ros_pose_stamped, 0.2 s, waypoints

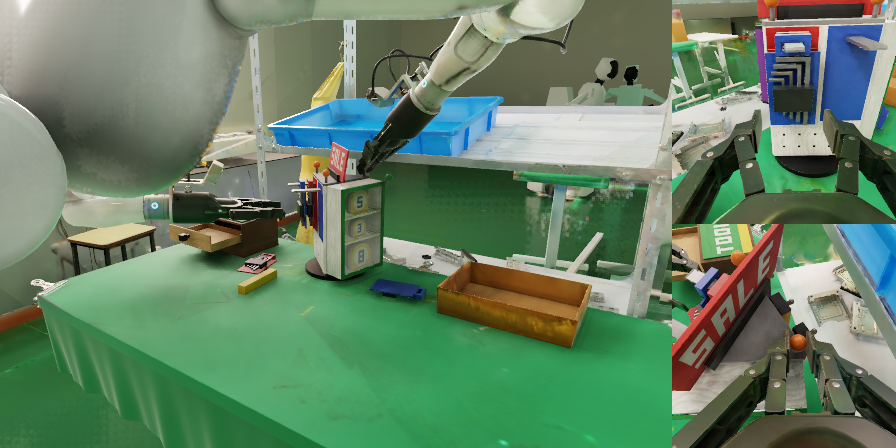R 505 -53 248, 30 69 -65, 94 -35 6, 16. L 399 121 150, 68 -73 -7, -73 -68 -1, 58. Camera -435 -534 422, 82 49 -28, 51 -86 0
right_pose: {position: {x: 0.5055, y: -0.0531, z: 0.2478}, orientation: {x: -0.738, y: -0.531, z: -0.357, w: 0.213}}
right_gripper: {position: 0.0160}
left_pose: {position: {x: 0.3988, y: 0.1208, z: 0.1499}, orientation: {x: 0.671, y: -0.294, z: 0.626, w: 0.267}}
left_gripper: {position: 0.0584}

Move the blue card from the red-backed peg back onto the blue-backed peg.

right_pose: {position: {x: 0.5081, y: -0.0540, z: 0.2495}, orientation: {x: -0.739, y: -0.529, z: -0.361, w: 0.210}}
right_gripper: {position: 0.0149}
left_pose: {position: {x: 0.4110, y: 0.1061, z: 0.1510}, orientation: {x: 0.669, y: -0.295, z: 0.627, w: 0.268}}
left_gripper: {position: 0.0591}
